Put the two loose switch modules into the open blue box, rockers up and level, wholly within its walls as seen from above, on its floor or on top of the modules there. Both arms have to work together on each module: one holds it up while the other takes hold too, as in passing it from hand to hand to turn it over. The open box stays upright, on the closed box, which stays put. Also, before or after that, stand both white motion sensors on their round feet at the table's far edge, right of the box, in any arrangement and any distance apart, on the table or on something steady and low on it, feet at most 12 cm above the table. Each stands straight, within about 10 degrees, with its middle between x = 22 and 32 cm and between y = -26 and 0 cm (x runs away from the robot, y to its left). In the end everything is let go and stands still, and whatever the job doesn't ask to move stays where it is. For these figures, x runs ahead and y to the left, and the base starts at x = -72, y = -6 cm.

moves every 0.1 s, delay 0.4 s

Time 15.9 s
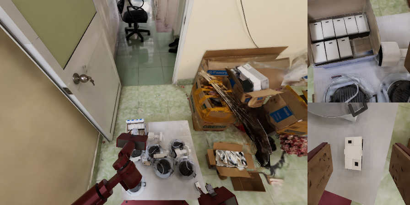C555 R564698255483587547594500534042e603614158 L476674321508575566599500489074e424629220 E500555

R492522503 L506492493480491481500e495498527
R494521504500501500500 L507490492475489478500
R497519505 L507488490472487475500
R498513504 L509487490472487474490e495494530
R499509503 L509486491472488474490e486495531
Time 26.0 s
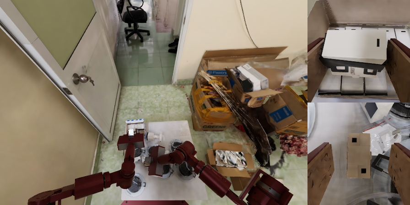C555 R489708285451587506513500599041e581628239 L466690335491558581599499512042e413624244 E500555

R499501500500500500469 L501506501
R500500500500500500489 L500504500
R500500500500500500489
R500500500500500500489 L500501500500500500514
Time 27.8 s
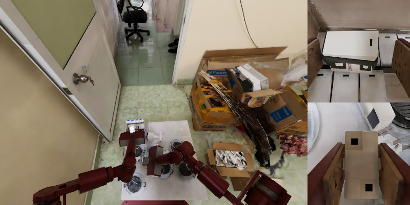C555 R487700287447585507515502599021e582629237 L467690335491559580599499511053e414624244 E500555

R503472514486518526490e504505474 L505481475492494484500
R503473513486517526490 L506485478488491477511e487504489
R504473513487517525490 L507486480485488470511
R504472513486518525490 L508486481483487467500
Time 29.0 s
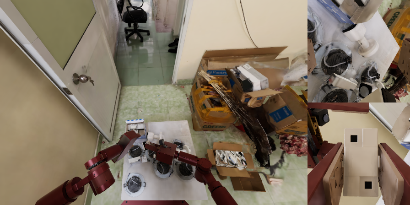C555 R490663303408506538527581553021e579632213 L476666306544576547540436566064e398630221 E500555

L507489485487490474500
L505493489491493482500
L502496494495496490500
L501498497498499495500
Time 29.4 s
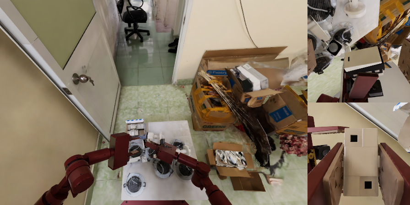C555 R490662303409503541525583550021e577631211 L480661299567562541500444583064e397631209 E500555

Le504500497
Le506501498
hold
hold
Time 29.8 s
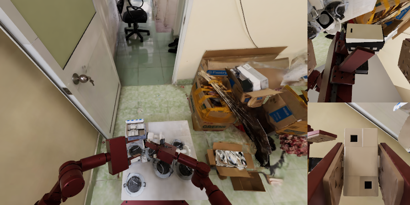C555 R490662303409503541525583550021e577631211 L482658296575551541484454587064e396631203 E500555

hold
L503502503
L507504506
L513508510502500501500
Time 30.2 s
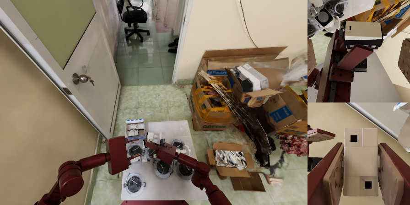C555 R490662303409503541525583550021e577631211 L481658297576551541484453587064e397631202 E500555

L517511514
L516511512
L514508509501500501500
L511505506
L507503504
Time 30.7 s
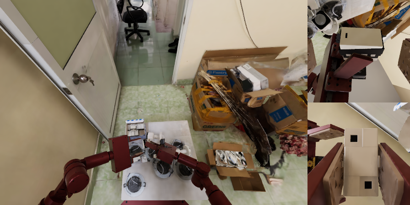C555 R490662303409503541525583550021e577631211 L486661300575551542484453587064e400632205 E500555

L503502502500500500464
L501500500500500500464
L500500500500500500487
L500500500500500500487
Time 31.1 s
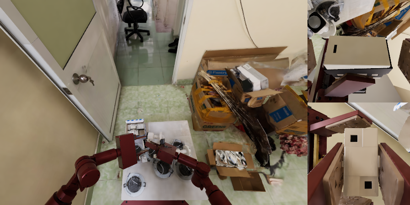C555 R490662303409503541525583550021e577631211 L490664303575552542484452586064e404632208 E500555

L500500500500500500487
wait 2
R500500500499500500520
R500500500500500500520
R500501500500500500506
hold
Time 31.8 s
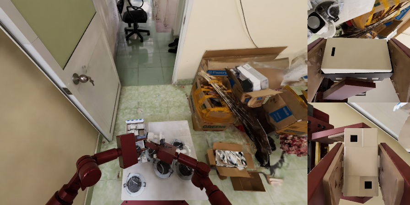C555 R490662303409503541525583550021e577631211 L490664303575552542484452586042e405632208 E500555

hold
hold
hold
hold
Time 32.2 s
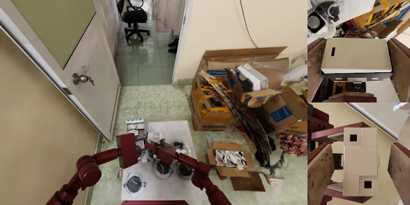C555 R490662303409503541525583550040e577631211 L490664303575552542484452586042e405632208 E500555

R502500499
R504500498
R512500494 L498498499
R520500491499501499500e518504486 L495496498
R526504491495505496500e521503476 L491497497502501503490
R529507492492508494500 L488498497504502507490
R527512495486512491500 L487503502508506516490
R523515500481516488500 L487507507511509523490e496500519
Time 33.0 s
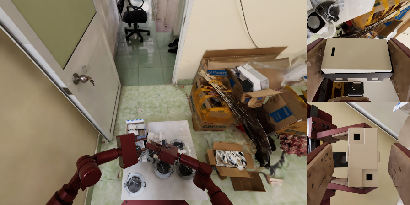C555 R495662301409503541525584549040e580631207 L490663303575552542485452586042e404632208 E500555

R521516501481517487500 L486509512515511530490
R513509501489510492500 L492507508509507519490
R512508502489509491500 L492507509510507520490
R510508502490509493500 L493506506508505516490
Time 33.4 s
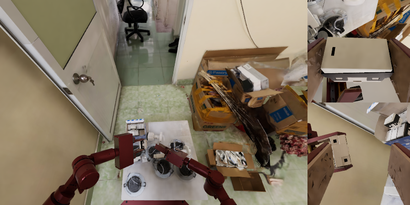C555 R506666300420525554542588523040e587632196 L484665304565562543503441581042e403632210 E500555

R514511502488512490530e459488488 L491506509510507520490
R519514503480517488530 L487511512515512532490
R520515503478519486507 L485511515518513536490
R520515503477519485500 L485511515518513535490
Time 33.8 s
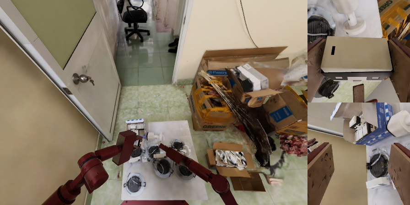C555 R513671301436548560557582495052e579628190 L480668307547575547536435567042e403631219 E500555

R518514502477519487500e456484527 L485512515517513535490
R520514502478519486500e487502538 L486511515517513536490
R522514504478518485500 L486513516517513534490
R523515504478518485500 L487515516516512532490e508497508
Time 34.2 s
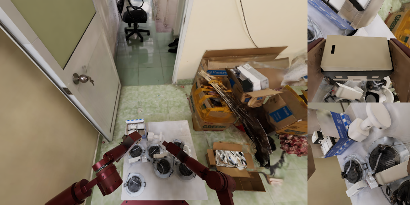C555 R521678301462575554565563457071e561622192 L475673312521578559573447544042e405630225 E500555

R522512505478519485500e503502564 L490518517512509524490e509497508
R522512504478518486500e504496568 L492521518508506517490
R520509506481516488500 L495517515504503508490
R517508505483514489500 L499512511502501502490
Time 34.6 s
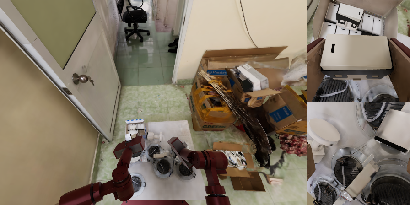C555 R532686302497596527553524419071e552619213 L467681320493563577598489517042e409628232 E500555

R511506503488509492500 L499506505
R506502504493505496500e513496531 L500502501
R503501502497503498500e513501516
R504500502
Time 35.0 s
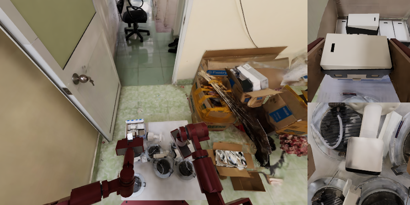C555 R539690302517599499535493407071e553617234 L466687325490558581599499513042e411628234 E500555

hold
hold
hold
R497503498500500501500 L500502504
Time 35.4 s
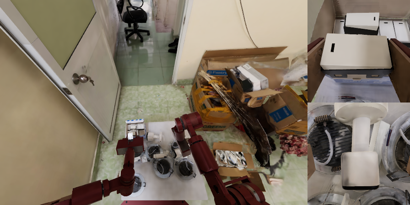C555 R541691303521597492530486406071e556615244 L466687325490558581599500512042e411627235 E500555

R494506497500500503500 L501503507499500499490
R490513495499500504500 L502506511
R488518494499500504500e508503504 L502509514499500498490
R491519495e509504504 L501508510
R496519496 L501508504
R496516496 L501508501
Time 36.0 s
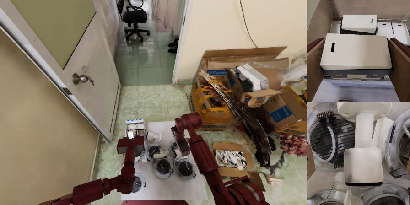C555 R538694302517598492530487406071e556615244 L467689329491558581599498512042e413627237 E500555

R497513497 L500506501
R498508498499500500463 L500503500500500500514
R499504499499500500463e506501505 L500501500500500500511
R500501501500500500487e506503502
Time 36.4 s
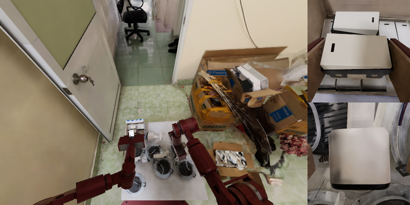C555 R535702300515598491531486406071e558616245 L467693331491559580599497513042e414626238 E500555

R501500500500500500488
R500500500500500500488 L500500499
R500501500500500500488 L500499499
R500499500 L500494495e493500502
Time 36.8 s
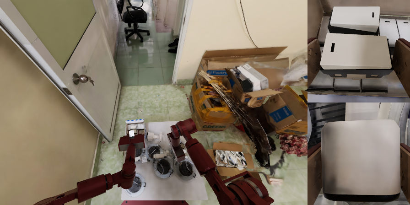C555 R534704299515598490531486406046e559616246 L467693331492559581599497512053e414626239 E500555

R500497500 L501489491e490501500
R500488500 L501481486
R500479500 L502475480
R500473500e506505497 L505478480498505501500
R500470501501501501490e507505499 L508481484497510503500
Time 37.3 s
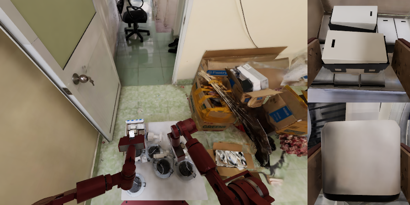C555 R535703300515598490530486406046e559616246 L467691330492558581599497512053e413626238 E500555

R501477508503506506490 L512489490496517506517
R503486512504510509490 L516496495495524509517
R505494519507516514490 L519501500494529510500
R506499525509521519490 L521503502493532510500
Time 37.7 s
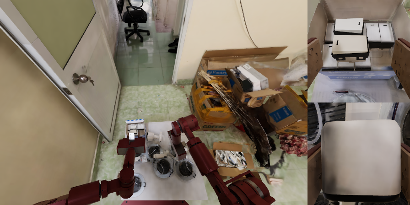C555 R535692300514599491530487405046e561618245 L470681322497560580600500504053e407627237 E500555

R508500527510524521490e526515485 L520503503493532511500
R508500528510524521490e526515483 L521503503493532511500e490481535
R509500529510524521490 L522502503494532511500e495477539
R509500529510524521490 L522503502493531511500
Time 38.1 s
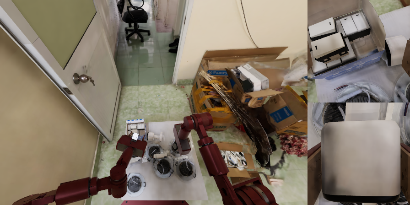C555 R536688310488599503504504400046e567622240 L479682321522570568588515456070e398623246 E500555

R508500528510524521490 L520502503493532511500
R508500529511525522490 L521502503492532511500
R509500529511525522490e506505479 L521501503493530510500
R509499528510524521490e505504483 L521500503494529510500
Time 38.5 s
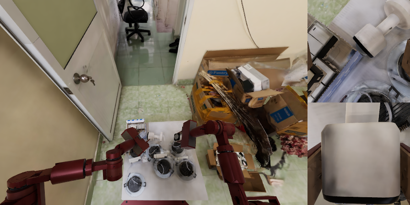C555 R539687322465591524470513406046e573626233 L488683321537580547557521421070e396613261 E500555

R510503529510524521490 L517500502495523508500
R509506529510524521490 L514498501496516505500e532486506
R507511523508520517490 L506500501498508503500e517497500
R506514518506516515490 L504500498498502500500
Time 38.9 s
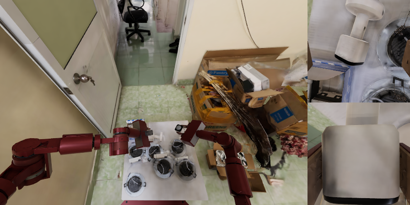C555 R542686335452570554433511426046e574628225 L496686321538591519509517402070e405597278 E500555

R504511510503510510490
R502507505501505505490
R500504502e505502502
Re506502500
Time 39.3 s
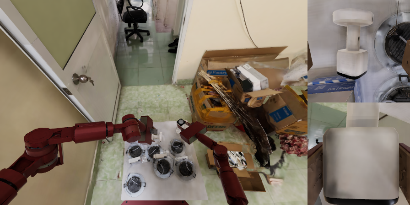C555 R545692344455549575414498449046e573628224 L499685322536593511493514401070e415591282 E500555

hold
hold
hold
hold
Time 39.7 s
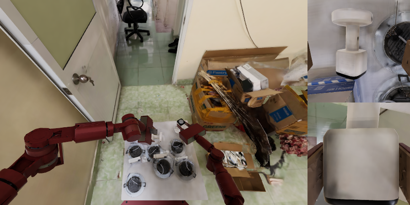C555 R545693345456546577412496453046e573628225 L499685322536593510493514401070e415591282 E500555

hold
R500501500
R500503500
R499506500
R500509500
R500509501
R500507501
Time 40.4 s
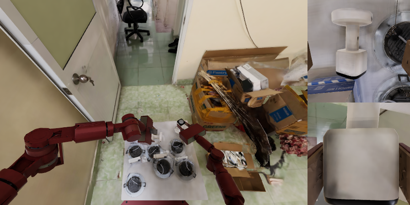C555 R545694345456546577412495453046e573628225 L499685322536593510493514401070e415591282 E500555

R500505500
R500503500
R500501500500500500530e506502499
R500501499499500500530e506503498
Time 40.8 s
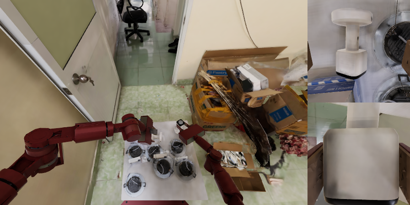C555 R545696347456545578412495453046e574628227 L499685322536593510493514401070e415591282 E500555

R501500500500500499510
hold
hold
hold
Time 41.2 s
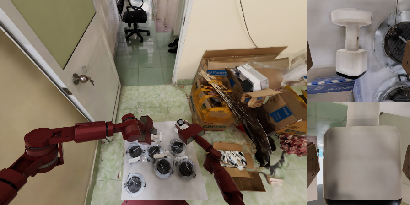C555 R545697347456546577412495453075e575628228 L499685322536593510493514401070e415591282 E500555

hold
hold
R502496497
R503492494
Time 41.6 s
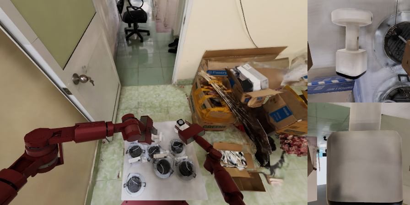C555 R545697347457546578412496453075e575628228 L499685322536593510493514401070e415591282 E500555

R507483486
R510475481
R511470477
R512465477
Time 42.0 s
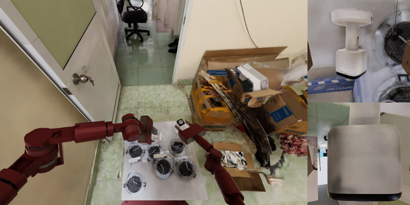C555 R547694345457546578411496454075e576629222 L499685322536593510493514401070e415591282 E500555

R510466480
R508468483e506501478
R505478490e507501487
R503488494
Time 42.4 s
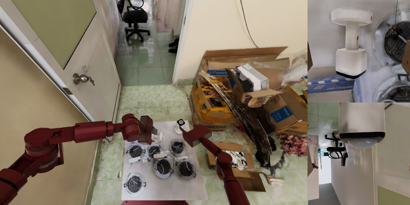C555 R551682337457545578411495454075e577630212 L499685322536593510493514401070e415591282 E500555

R501495497
hold
hold
hold
